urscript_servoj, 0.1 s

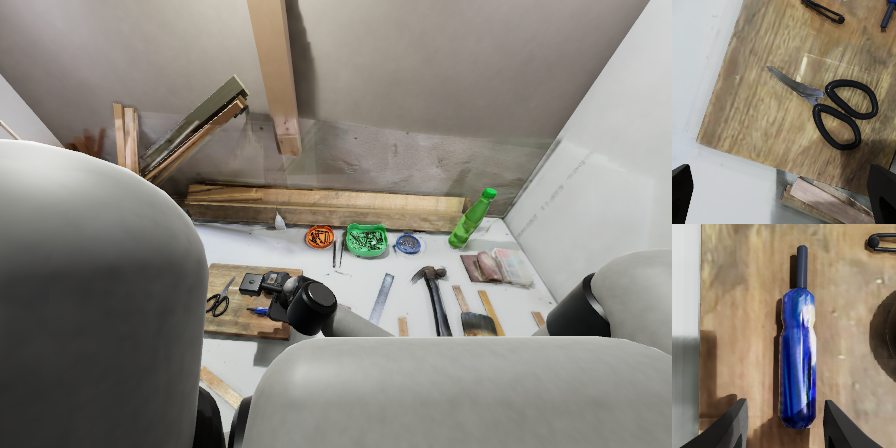R joints 9 2 -70 -115 -68 72 -68, 299 209 57, 4 50 -86, 99 -11 -2, 34. L joints -54 89 -72 -87 26 -15 -58, 382 425 167, 11 -41 -91, -97 -25 0, 83. Torso joints 643. Base. Camera 65 62 607, 70 0 -72, 0 -100 0
servoj([0.1484, 0.0404, -1.2242, -2.0095, -1.1784, 1.2619, -1.1784]) # right
rq_move(159) # right
servoj([-0.9487, 1.5561, -1.2525, -1.5140, 0.4486, -0.2619, -1.0105]) # left
rq_move(20) # left
set_torso([0.643])
set_base([0.000, 0.000, 0.0000])

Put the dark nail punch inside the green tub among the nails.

servoj([0.0776, 0.1037, -1.2133, -2.1140, -1.1912, 1.3305, -1.2428]) # right
rq_move(155) # right
rq_move(17) # left
set_base([0.000, 0.000, -0.0001])
